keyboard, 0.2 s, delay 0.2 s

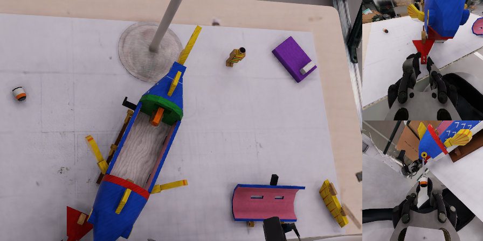R 246 733 -33, -96 16 22, 27 69 67, 18. L 17 803 -8, 37 23 90, 93 -1 -38, 14. Camera 852, 26 92 28, 96 -27 0

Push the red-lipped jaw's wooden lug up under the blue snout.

R> x18 L> d6 s2 x14
